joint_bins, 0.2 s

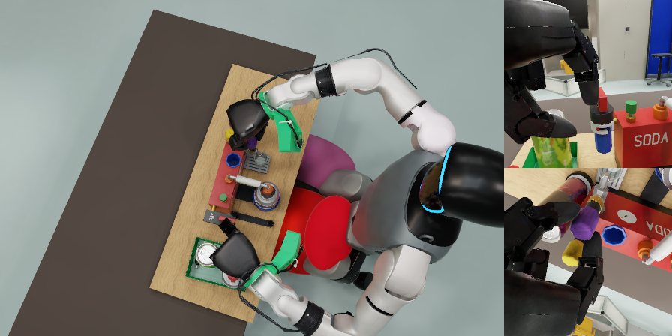R joints -83 -42 95 29 11 -12 5, 375 -53 185, 0 2 -100, 50 86 2, 24, tips 4 70 132, 2 103 125, -42 41 60. L joints -8 52 -5 -7 29 -11 -7, 328 175 193, 38 -24 -90, -70 55 -44, 29, tips 4 -67 130, 0 -104 126, -42 -41 59. Camera 259 236 1110, 9 -24 -97, -93 -36 0

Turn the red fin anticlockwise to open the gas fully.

128 123 129 113 125 140 121 0 128 128 128 128 128 128 128 128 128 127 131 133 125 125 132 123 95 128 128 128 128 128 128 128 128 128
